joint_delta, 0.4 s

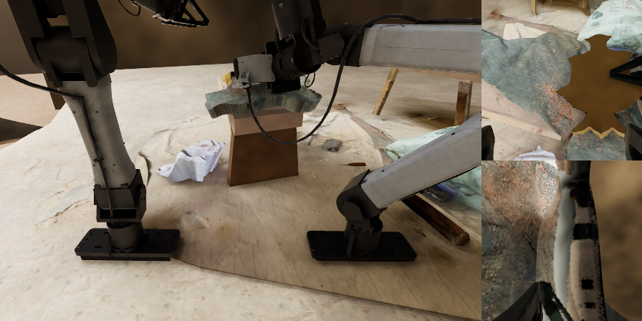R joints 54 50 50 -22 35 -82, 249 -59 316, 92 27 -29, 25 17 95, 29. L joints 3 84 114 -83 55 46, 284 111 427, 38 -80 -46, -89 -44 4, 88. Camera -406 -11 425, 89 3 -46, 3 -100 -1

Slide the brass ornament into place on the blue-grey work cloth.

R487463437567550529471 L500500500500500500499
